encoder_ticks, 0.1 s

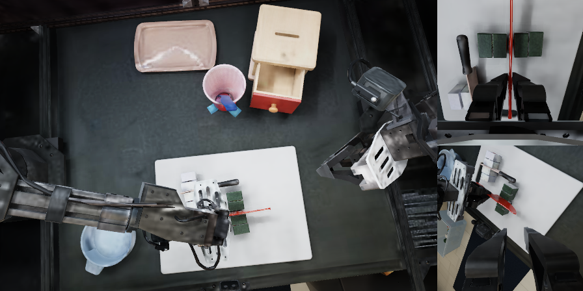R joints 24 -37 38 -15 54 93, -78 -184 251, -3 59 -81, 43 -72 -54, 20. L joints -18 26 -5 2 63 158, -146 7 74, 1 -8 -100, -100 -4 -1, 6. Camera -111 -7 714, 19 -1 -98, -12 -99 -1
2317,1629,2481,1880,2667,3103,20,1841,2346,1996,2067,2770,3848,6

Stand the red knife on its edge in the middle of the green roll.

2317,1629,2481,1880,2667,3103,20,1841,2356,2009,2068,2745,3844,0
